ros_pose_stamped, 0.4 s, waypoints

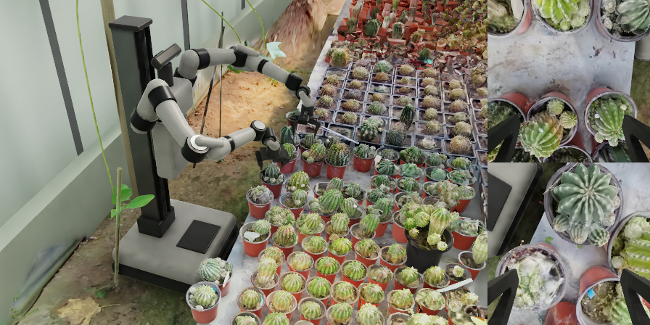R 412 72 202, -12 24 -96, 86 50 2, 87. L 499 280 260, 1 -25 -97, -100 -5 0, 89. Camera 846 -1447 1299, -29 77 -56, 94 35 0
right_pose: {position: {x: 0.4115, y: 0.0721, z: 0.2020}, orientation: {x: -0.492, y: -0.860, z: -0.076, w: 0.114}}
right_gripper: {position: 0.0867}
left_pose: {position: {x: 0.4989, y: 0.2797, z: 0.2596}, orientation: {x: 0.717, y: -0.685, z: 0.091, w: 0.086}}
left_gripper: {position: 0.0888}

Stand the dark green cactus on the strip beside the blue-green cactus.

right_pose: {position: {x: 0.4094, y: 0.1372, z: 0.1848}, orientation: {x: -0.428, y: -0.894, z: -0.061, w: 0.122}}
right_gripper: {position: 0.0874}
left_pose: {position: {x: 0.4990, y: 0.2796, z: 0.2597}, orientation: {x: 0.717, y: -0.685, z: 0.092, w: 0.086}}
left_gripper: {position: 0.0900}
